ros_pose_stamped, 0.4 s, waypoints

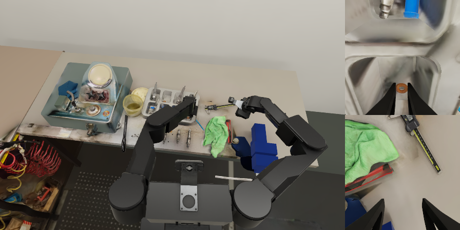R 542 -306 148, 33 15 -93, 88 -39 25, 49. L 578 -23 16, 1 -1 -100, -17 -99 1, 15. Camera -126 38 1175, 52 3 -85, 4 -100 -1
right_pose: {position: {x: 0.5419, y: -0.3057, z: 0.1479}, orientation: {x: 0.815, y: 0.549, z: 0.182, w: 0.029}}
right_gripper: {position: 0.0488}
left_pose: {position: {x: 0.5779, y: -0.0233, z: 0.0159}, orientation: {x: 0.996, y: -0.085, z: 0.005, w: 0.005}}
left_gripper: {position: 0.0148}

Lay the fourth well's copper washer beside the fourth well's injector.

right_pose: {position: {x: 0.5420, y: -0.3057, z: 0.1480}, orientation: {x: 0.815, y: 0.549, z: 0.182, w: 0.029}}
right_gripper: {position: 0.0498}
left_pose: {position: {x: 0.5976, y: -0.0213, z: 0.0868}, orientation: {x: 0.997, y: -0.074, z: 0.019, w: 0.004}}
left_gripper: {position: 0.0076}
